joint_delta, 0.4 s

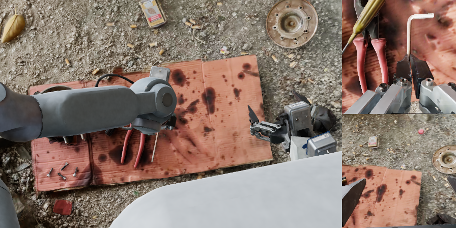R joints -113 72 29 123 12 -15 3, 314 -218 266, 82 11 -56, 14 -99 1, 101. L joints 4 -72 87 -79 -127 22 -45, 342 26 58, 4 -3 -100, -36 -93 2, 4. Camera 97 40 1205, 23 -4 -97, -18 -98 0

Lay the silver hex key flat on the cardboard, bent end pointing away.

L543512447515438396477496
